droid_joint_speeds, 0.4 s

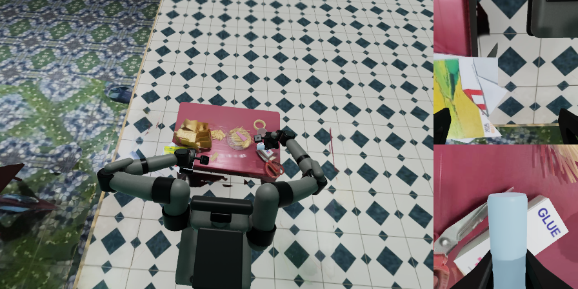R joints -45 50 -53 -82 -8 7 -68, 483 -258 57, -3 21 -98, 99 11 0, 23. L joints -54 73 -75 -141 -8 57 -58, 304 176 129, 0 1 -100, -100 3 0, 89. Camera -152 16 1259, 47 1 -88, 6 -100 2

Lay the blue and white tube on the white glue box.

[0.04, -0.04, 0.00, 0.05, -0.03, -0.02, 0.03, 0.80, 0.00, 0.00, 0.00, 0.00, 0.00, 0.00, 0.00, 0.01]
